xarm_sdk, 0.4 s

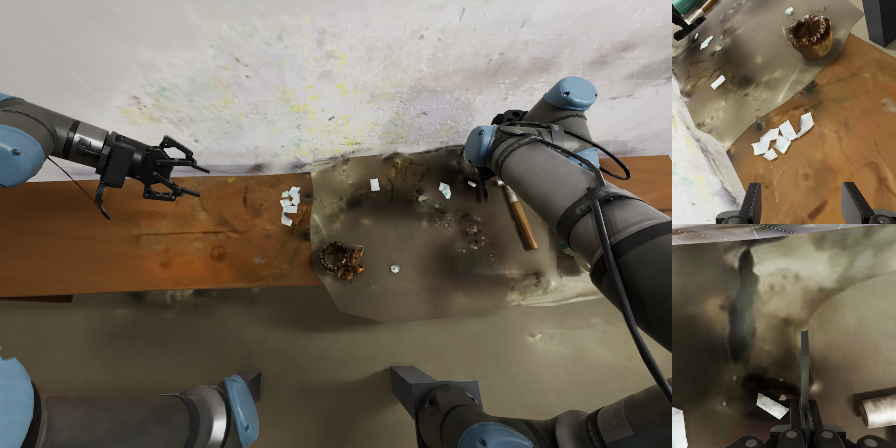R 613 -501 36, 0 0 -100, -3 -100 0, 5. L 546 259 181, -6 -73 -68, -78 46 -43, 55. Camera 240 -38 736, 33 -2 -95, -4 -100 1
right.set_servo_cartesian([612.9, -501.0, 36.0, 179.8, 0.0, -1.7])
right.set_gripper_position(44)
left.set_servo_cartesian([545.6, 258.6, 181.1, -148.0, -36.5, -141.3])
left.set_gripper_position(538)

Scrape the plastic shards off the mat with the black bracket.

right.set_servo_cartesian([611.4, -507.9, 26.5, 179.8, 0.1, -1.6])
right.set_gripper_position(0)
left.set_servo_cartesian([545.6, 258.6, 181.1, -147.9, -36.4, -141.3])
left.set_gripper_position(547)
